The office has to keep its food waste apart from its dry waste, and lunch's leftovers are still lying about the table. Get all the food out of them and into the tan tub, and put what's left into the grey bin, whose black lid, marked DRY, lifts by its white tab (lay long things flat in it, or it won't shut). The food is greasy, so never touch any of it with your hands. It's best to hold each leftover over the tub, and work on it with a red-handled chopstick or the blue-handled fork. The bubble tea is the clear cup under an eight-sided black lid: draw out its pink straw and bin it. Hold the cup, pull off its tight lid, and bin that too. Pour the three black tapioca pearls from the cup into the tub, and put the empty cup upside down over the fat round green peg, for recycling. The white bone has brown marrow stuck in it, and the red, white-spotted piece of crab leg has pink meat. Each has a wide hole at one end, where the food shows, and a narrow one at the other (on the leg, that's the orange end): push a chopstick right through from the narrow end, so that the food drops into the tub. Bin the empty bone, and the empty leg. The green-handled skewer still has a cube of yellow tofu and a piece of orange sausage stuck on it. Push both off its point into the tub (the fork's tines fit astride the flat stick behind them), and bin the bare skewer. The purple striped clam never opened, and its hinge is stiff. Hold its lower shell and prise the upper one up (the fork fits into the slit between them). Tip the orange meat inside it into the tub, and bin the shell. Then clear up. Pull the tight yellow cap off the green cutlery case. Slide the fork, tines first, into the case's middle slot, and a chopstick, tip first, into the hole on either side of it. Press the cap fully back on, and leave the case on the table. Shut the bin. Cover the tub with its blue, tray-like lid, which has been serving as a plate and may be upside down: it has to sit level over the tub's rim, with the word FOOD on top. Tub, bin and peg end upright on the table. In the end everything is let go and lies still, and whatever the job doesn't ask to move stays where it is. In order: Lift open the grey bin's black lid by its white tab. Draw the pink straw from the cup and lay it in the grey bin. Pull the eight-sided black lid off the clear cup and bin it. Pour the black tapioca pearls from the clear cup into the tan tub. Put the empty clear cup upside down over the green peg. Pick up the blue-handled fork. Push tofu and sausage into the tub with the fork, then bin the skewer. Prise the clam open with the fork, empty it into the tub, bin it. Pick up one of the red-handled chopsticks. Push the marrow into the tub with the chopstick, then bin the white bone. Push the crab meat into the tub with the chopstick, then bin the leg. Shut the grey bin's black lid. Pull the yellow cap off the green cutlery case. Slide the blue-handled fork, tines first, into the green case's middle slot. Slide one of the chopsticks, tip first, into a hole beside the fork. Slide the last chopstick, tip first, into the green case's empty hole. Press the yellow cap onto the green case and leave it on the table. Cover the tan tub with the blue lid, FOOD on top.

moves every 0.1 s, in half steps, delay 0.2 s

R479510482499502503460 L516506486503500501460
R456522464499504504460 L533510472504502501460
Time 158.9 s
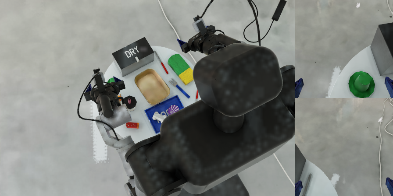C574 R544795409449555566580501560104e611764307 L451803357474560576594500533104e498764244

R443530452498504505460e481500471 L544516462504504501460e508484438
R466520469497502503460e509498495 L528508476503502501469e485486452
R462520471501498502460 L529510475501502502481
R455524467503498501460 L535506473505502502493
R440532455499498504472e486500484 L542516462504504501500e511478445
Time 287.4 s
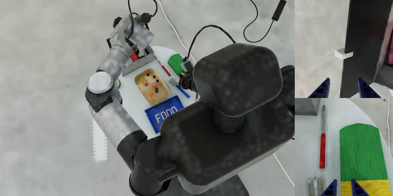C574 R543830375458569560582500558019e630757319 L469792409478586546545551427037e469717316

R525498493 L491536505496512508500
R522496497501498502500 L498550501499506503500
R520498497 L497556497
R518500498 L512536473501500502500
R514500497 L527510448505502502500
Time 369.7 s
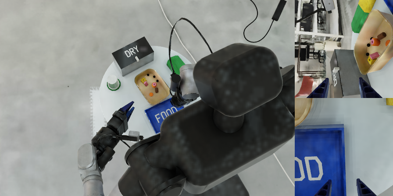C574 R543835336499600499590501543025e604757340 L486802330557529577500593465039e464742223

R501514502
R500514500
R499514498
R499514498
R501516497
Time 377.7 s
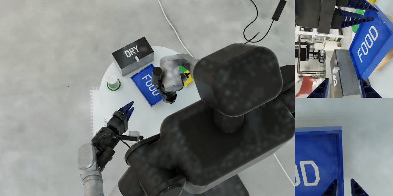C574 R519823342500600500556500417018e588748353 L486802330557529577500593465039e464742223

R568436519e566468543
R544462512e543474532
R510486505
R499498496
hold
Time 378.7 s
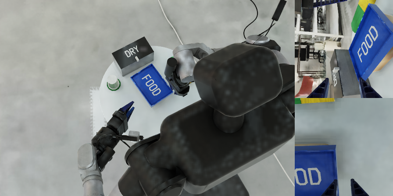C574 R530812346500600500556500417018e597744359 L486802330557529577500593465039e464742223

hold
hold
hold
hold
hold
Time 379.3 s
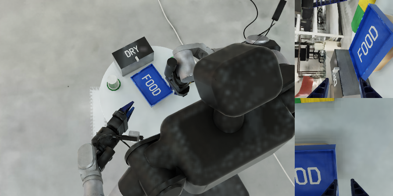C574 R530812346500600500556500417018e597744359 L486802330557529577500593465039e464742223

done
